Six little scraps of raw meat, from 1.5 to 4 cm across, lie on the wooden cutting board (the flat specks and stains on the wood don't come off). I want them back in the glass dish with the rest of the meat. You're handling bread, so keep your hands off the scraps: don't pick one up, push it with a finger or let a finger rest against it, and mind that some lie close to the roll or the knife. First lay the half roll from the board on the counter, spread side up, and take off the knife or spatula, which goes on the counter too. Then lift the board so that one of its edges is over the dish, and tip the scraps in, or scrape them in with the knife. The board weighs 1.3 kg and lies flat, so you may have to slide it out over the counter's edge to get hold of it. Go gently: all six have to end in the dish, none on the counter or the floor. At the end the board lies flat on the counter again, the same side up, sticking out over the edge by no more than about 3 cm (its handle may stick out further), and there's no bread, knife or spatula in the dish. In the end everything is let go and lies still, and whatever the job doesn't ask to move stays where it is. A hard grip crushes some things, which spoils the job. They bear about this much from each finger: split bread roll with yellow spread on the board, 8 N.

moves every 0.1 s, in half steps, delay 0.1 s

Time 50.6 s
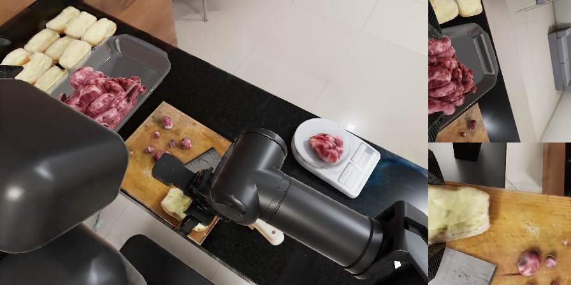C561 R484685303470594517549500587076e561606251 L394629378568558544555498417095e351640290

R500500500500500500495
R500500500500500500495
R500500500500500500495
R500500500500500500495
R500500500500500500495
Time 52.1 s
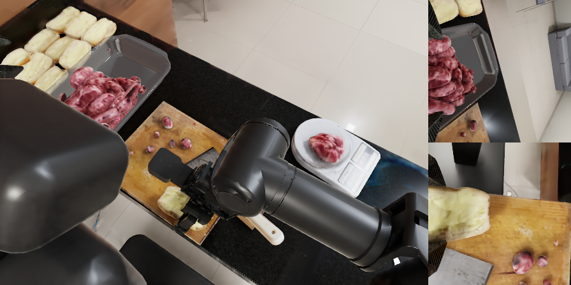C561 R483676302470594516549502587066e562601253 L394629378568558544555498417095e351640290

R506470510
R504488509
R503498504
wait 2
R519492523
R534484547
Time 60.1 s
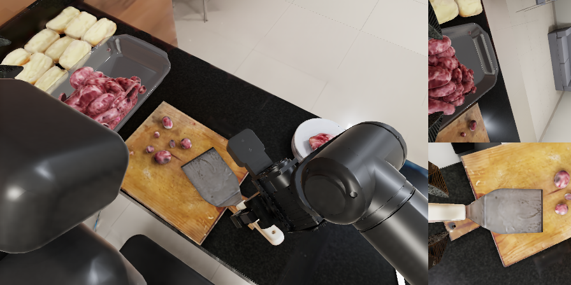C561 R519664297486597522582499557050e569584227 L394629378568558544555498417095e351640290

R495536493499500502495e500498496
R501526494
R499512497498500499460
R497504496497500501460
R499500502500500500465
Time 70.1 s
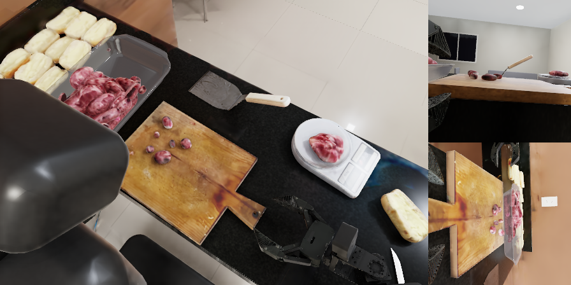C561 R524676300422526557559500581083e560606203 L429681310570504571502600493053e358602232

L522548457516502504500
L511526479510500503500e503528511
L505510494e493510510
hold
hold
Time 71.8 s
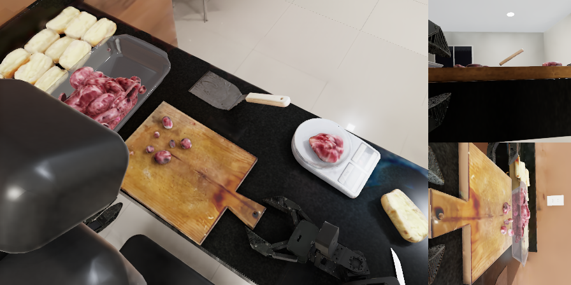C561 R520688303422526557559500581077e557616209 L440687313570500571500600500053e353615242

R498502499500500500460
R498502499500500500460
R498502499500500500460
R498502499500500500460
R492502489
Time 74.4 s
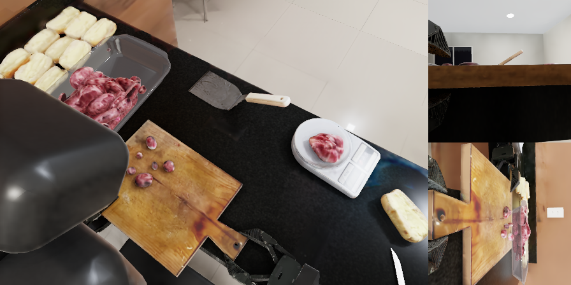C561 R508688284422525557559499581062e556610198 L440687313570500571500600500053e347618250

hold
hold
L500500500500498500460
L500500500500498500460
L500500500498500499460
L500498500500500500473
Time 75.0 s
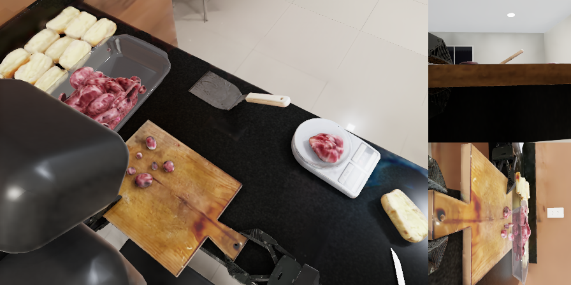C561 R508688284422525557559500581062e556610198 L440687312570501571500600500024e347618250

L500496500500500500477
L502496501500500500477
L502496501501500498477
R500492500 L502488501
R500484500 L500480500
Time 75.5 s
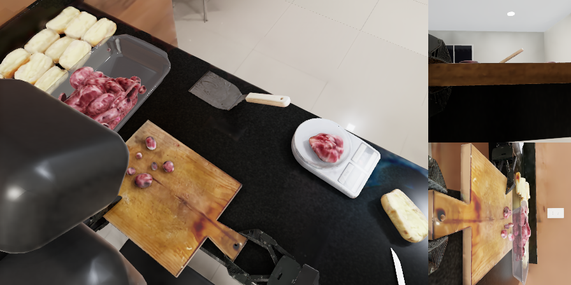C561 R508688284422526557559500581062e556609197 L440687312570501571499600499024e347617250

R502468501 L501466503
R503454504 L503454504
R504450506 L502448505
R503452508 L502450505e480476508
R503462508 L502462505e484484510
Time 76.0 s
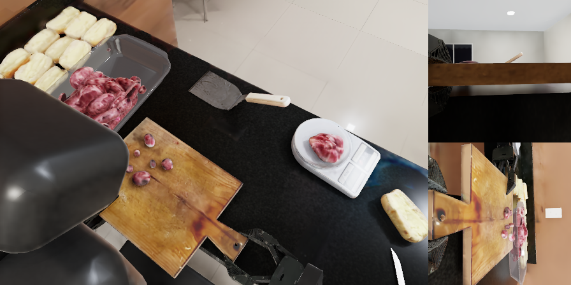C561 R507681283422526556559501581062e558603195 L440680312570502571499600498024e344612250

R504472506 L502472505
R504484506 L502482505
R503488508 L502486505
R503490508 L502488505
R503490508 L502488505
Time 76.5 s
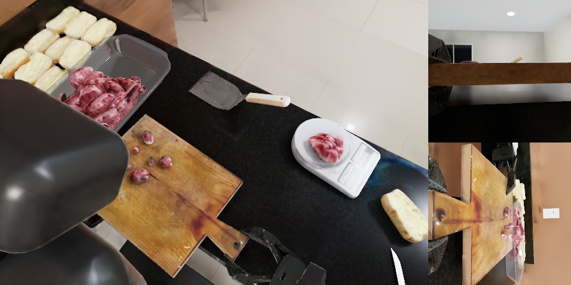C561 R507678283422526556559501581062e558600194 L440677312570502571499600498024e342610251

R503492508 L502490505
R504492506 L503492504
R502494505 L501494503
R503496504 L501496503
R503498504
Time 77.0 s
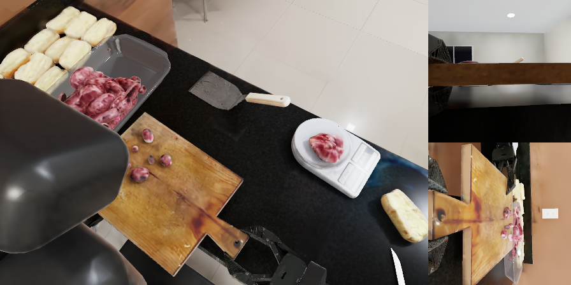C561 R507677284422526556558500581062e558600194 L440676312570501571500600499024e342610251

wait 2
R502486510 L503488508
R504474518499500497490 L503478515
R506456528 L505464525498498499490
R507446535498498499490 L504456531496498498490
R508436551497498496490 L505450543497498496490
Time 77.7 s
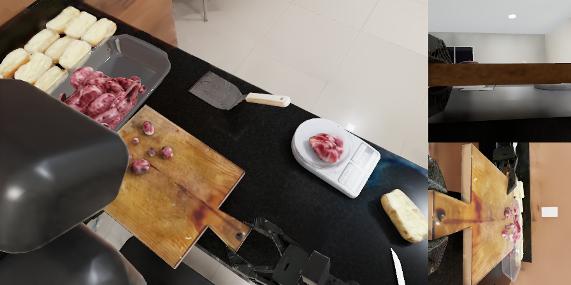C561 R508671288422527556558500581062e559596194 L441671317570501572501600499025e340609253

R509432561498498495490 L507450553497498496490
R512434573498498495490 L509456565496498494490
R512442582496496494490 L510466573495498493490
R514446595497496492490 L513474583497498492490
R517448603500496491490 L514478590498498490490
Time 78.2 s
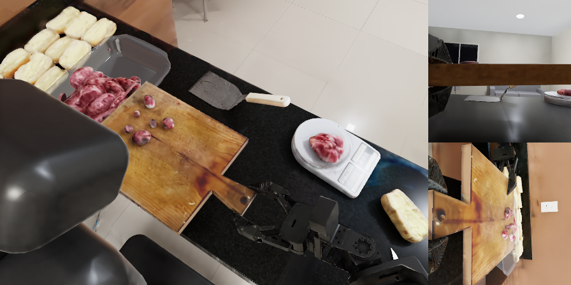C561 R511657305422534553556502583062e561593198 L443661332568501573505600493025e337608259

R517450608498496490490 L516480596497498492490
R516450609498496490490 L515480598497498492490
R512444603498498490490e507550573 L512480590498498490490
R508442594498498490490e505542577 L510482582497498489490
R503436578497498489490 L506482566495498488490
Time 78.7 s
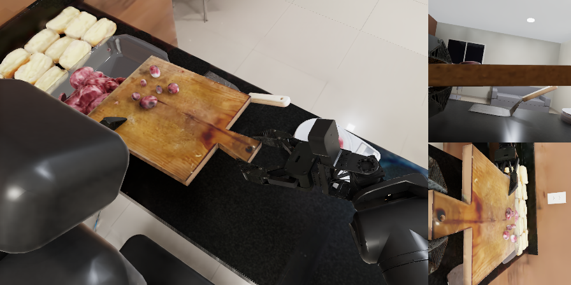C561 R514647329424544548554502584062e564602213 L446658354566499575514598488025e337617268

R498432566494498486490 L504484554494498486490
R490424551493500483490 L499486538493500483490
R482422540494500481490 L495486527491500482490
R477422536492500480490 L494486521491500482490
R475424536492500480490 L494488521490500484490
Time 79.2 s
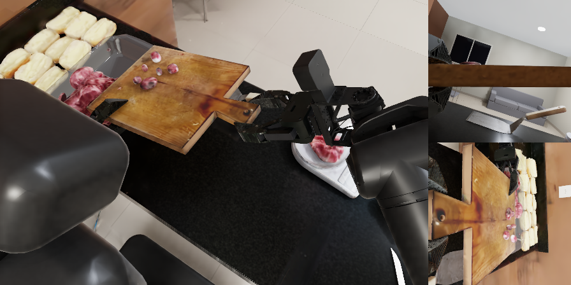C561 R512633341431558542554502584062e566601231 L446655364565496576529593480026e338621274

R474430534493498483490e495472585 L493488519492500485490
R476436530494498486490e490472580 L493490514492500485490
R476444526497500489490 L495494511493502487490
R478452520497500489490 L495492509496502491490
R483460516496500491490 L495494506495502493490
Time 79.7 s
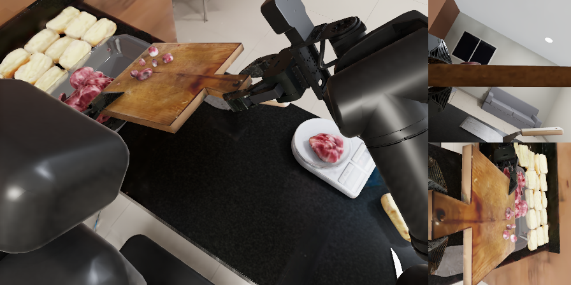C561 R507619347440571537554501584062e565593250 L445652368564494577542587473026e337621275

R481464515497498492490 L494496504495500493490
R482466513497498492490 L495496502495500493490
R482466513496500491490 L496496503495502493490
R482466513496500491490 L495496502495502493490
R480468512496500494490 L495496502495500493490
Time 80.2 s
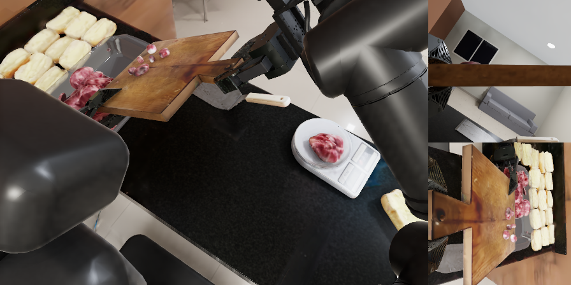C561 R503611350445577534554501584062e562584260 L444650369563492577548582469025e337620275

R480470512496500494490 L495498502495502493490
R481470515496500491490 L494496504493502492490
R482470513496500491490 L494496504495502493490
R482470513496500491490 L495496502495500493490
R484476510496500494490e482450518 L496498503496500494490
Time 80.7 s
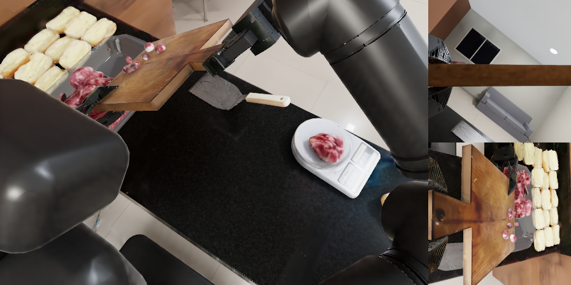C561 R498605353451582530554501584062e558575268 L442649370563492578553577465025e336619275

R486480509498500495490e486454511 L496500503496502495490
R493486505 L497498501
R495490504 L498500499499502497490
R497494501 L501504498
Re498486499 L501504498
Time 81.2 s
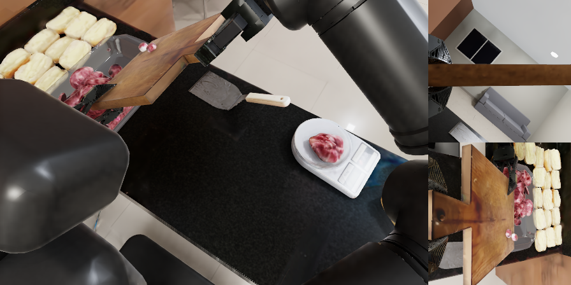C561 R496602355453584529553501585062e555568271 L441648370562491578556575464025e336619275

Re498488499
hold
hold
hold
hold
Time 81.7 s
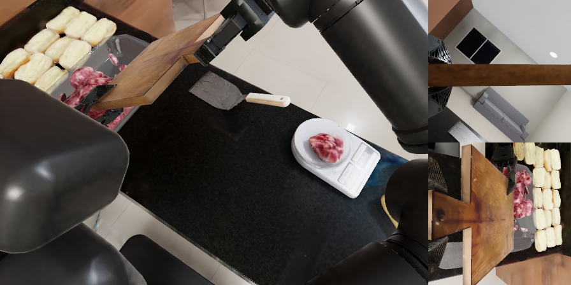C561 R496602355453584529553501584062e555567271 L442648370563491577556574463025e336619275

hold
hold
R511512488503500504490 L502504492502500505490
R522526475504500509490 L506506485505500512490
R534550457509500518490 L507510472509500518490
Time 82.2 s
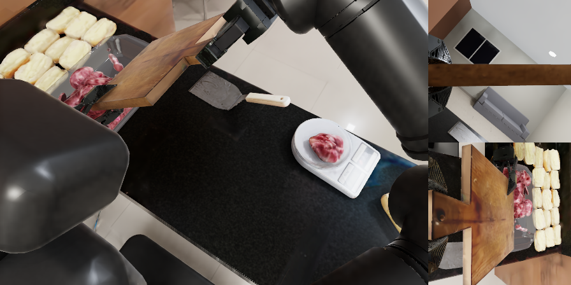C561 R497603353452582530553500584062e557570267 L442648370563491577554576465025e336619275

R540566444513502523490 L508514466511500522490
R545580435514502525490 L509518460512500524490
R545586433516502526490 L509518457514500525490
R540594431513502527490 L509520453514502525490
R535598428511504526490 L506522449512502524490
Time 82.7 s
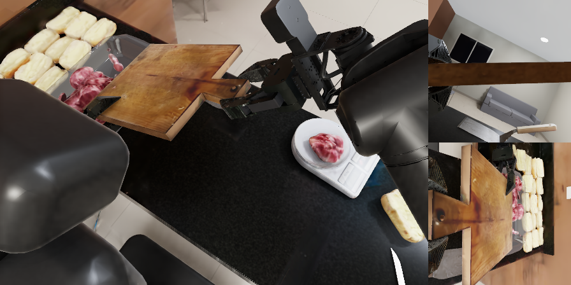C561 R507621338435563542553499585062e567589234 L445651360565493575535591478024e336616270

R524596413510504523490 L500524435511500522490
R516594403510504521490 L497524422511500522490
R507590391506506519490 L493528409508502520490
R500590381504506518490 L489530400507502517490
R496590381505504516490 L488532397507502517490
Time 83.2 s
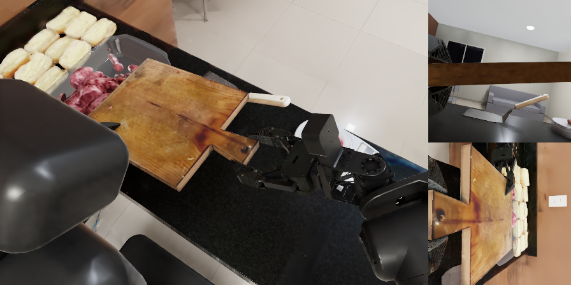C561 R510638318426546550555498584062e564590203 L444655344567496574519598489024e336611263

R494592385504504518490 L489534400507502517490
R493596400503504515490 L488544413506502514490
R491600412502504514490 L487554424504502513490
R490604432503504513490 L490566441505500512490
R492608446502502510490 L491574452504500509490
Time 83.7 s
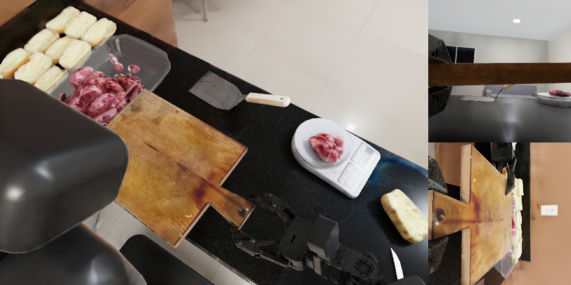C561 R509662292422531555557499582062e560590193 L441667320570499571505600496024e340607253

R492604458501502507490 L494576463503500508490
R492598462502502505490 L494570468505498507490
R494580472502502505490e474576498 L495558475504498505490
R495566479e471566494 L497548483503498504490
R496542487 L499528493
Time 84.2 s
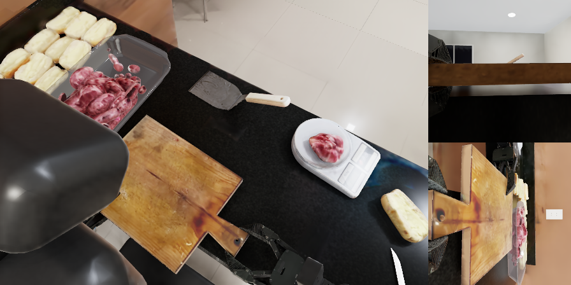C561 R508682285421527556558499582062e557604195 L440683313570501571501600499024e345614250

R496528494 L499518497e501516512
R497512501 L499506502e497512514
R497508501 L500502500
R498504499 L499498497502500501529
R499504497 L499498497502500501529
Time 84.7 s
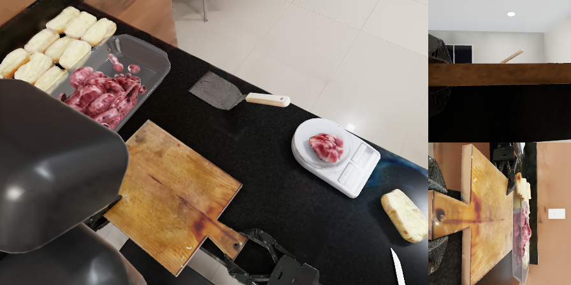C561 R508687284422527556558499581062e555610195 L440687313570501571500600499025e346618252

R496502498 L499500497502500501525
R496500498 L498508495498500504511
R496500498 L496510494
R496500498 L497506492
L498504495
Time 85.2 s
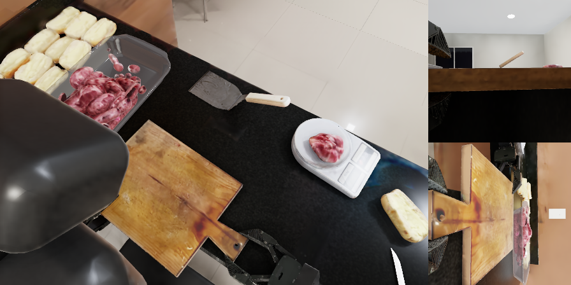C561 R508688284422527556558499581062e555610195 L440686313570499571500600500051e346618252

L499504497
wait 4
R504500509 L494500495
R510500516 L490500488
R518500530 L482500482
R527500539 L479500480
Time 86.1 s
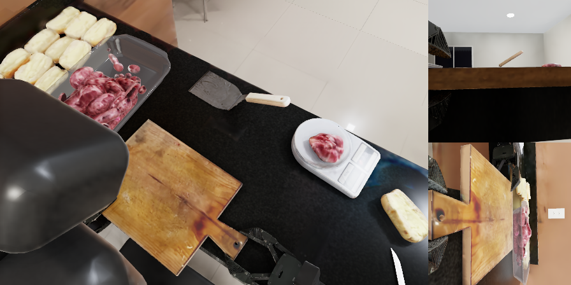C561 R508687286421526555557501582062e555611197 L439686311570500571500600500051e346616251

R534500547 L478502477
R539500551 L477502479
R541500552 L480502483
R541502552 L484502487
R540502550 L490500493e494500508
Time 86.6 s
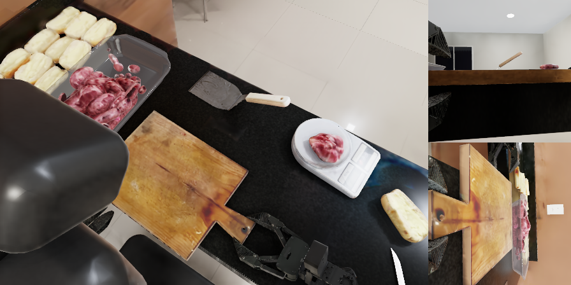C561 R514687296420525555557501582062e554616201 L434686306570500571500600500051e344614251

R540502550 L496500500e495504511
R534500542e493522519
R531502536e493520514
R521500520
R514500512
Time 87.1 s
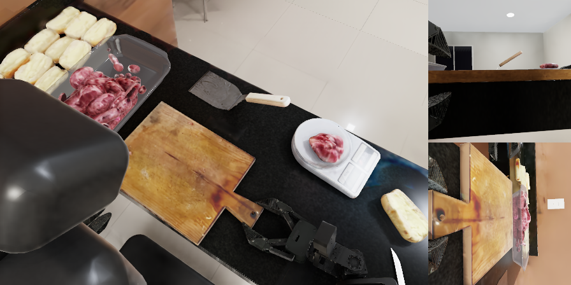C561 R519687303421526555557500582062e554620205 L433686305570501571499600500051e344614252

R512500506
R512500506
R512500506
R512500506
R511500505
R507500504
R505500503
